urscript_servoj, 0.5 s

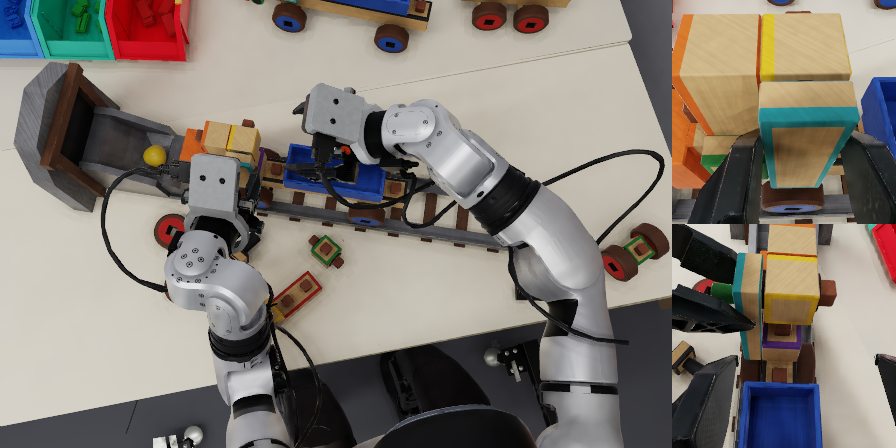R joints -93 -31 57 36 54 35 40, 395 62 187, 30 80 -52, 95 -31 8, 64. L joints -52 14 6 -18 51 87 -75, 382 137 149, 81 -30 -51, -34 -94 1, 31. Camera 138 62 822, 23 -4 -97, -17 -98 0
servoj([-1.6217, -0.5461, 0.9868, 0.6267, 0.9435, 0.6034, 0.7010]) # right
rq_move(57) # right
servoj([-0.9029, 0.2427, 0.1061, -0.3082, 0.8976, 1.5225, -1.3140]) # left
rq_move(158) # left

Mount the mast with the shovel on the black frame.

rq_move(56) # right
servoj([-0.8968, 0.2318, 0.1140, -0.3188, 0.8958, 1.5080, -1.3016]) # left
rq_move(255) # left
